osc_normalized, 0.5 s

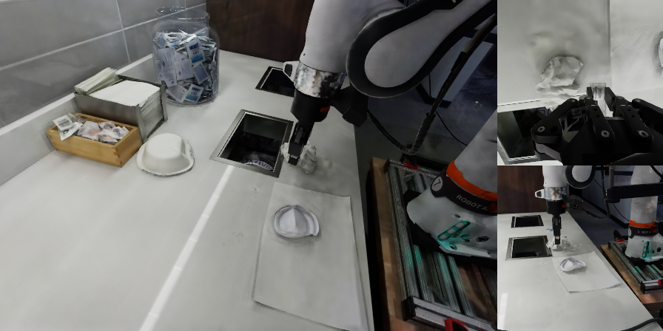R 381 47 61, 0 1 -100, 8 100 1, 26. Camera 379 516 416, 17 -73 -66, -94 -32 10

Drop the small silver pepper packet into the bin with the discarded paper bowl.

[0.325, -0.211, 0.121, 0.000, 0.000, -0.001, 1.00]
